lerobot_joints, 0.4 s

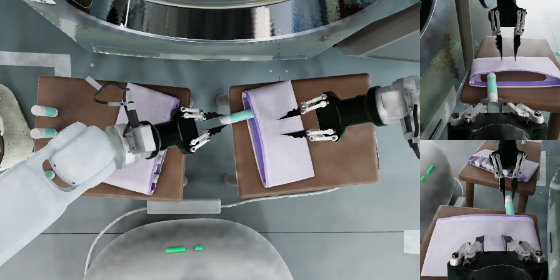R joints 14 38 -72 67 40 18 -67, 459 -197 288, -17 68 -71, 97 25 0, 30. L joints 16 -51 46 -85 -40 12 26, 471 -74 265, 20 -81 -55, -97 -25 0, 18. Camera 452 -2 956, -3 -6 -100, 0 -100 6
{"right_j1.pos": 14.0, "right_j2.pos": 38.0, "right_j3.pos": -72.1, "right_j4.pos": 67.2, "right_j5.pos": 39.6, "right_j6.pos": 17.6, "right_j7.pos": -67.1, "right_grip.pos": 31, "left_j1.pos": 15.5, "left_j2.pos": -51.4, "left_j3.pos": 46.4, "left_j4.pos": -85.4, "left_j5.pos": -40.3, "left_j6.pos": 12.1, "left_j7.pos": 26.0, "left_grip.pos": 19}

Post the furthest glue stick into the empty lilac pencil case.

{"right_j1.pos": 14.0, "right_j2.pos": 38.0, "right_j3.pos": -72.1, "right_j4.pos": 67.2, "right_j5.pos": 39.6, "right_j6.pos": 17.6, "right_j7.pos": -67.1, "right_grip.pos": 31, "left_j1.pos": 15.8, "left_j2.pos": -55.4, "left_j3.pos": 45.3, "left_j4.pos": -83.4, "left_j5.pos": -38.9, "left_j6.pos": 14.0, "left_j7.pos": 25.7, "left_grip.pos": 0}
